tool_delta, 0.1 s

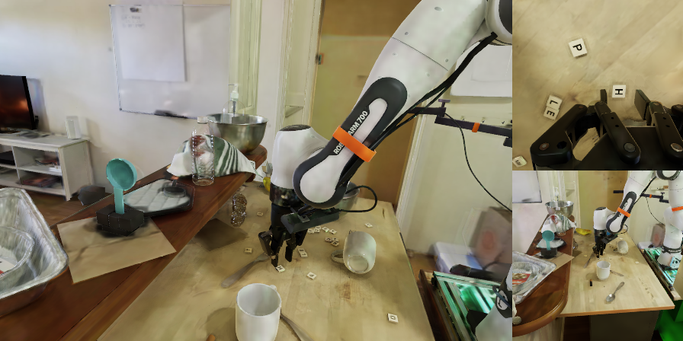R 90 464 631, 0 100 1, -86 1 -51, 41. Camera 497, 2 34 94, 100 -5 0

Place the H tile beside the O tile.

R501500501500501500499
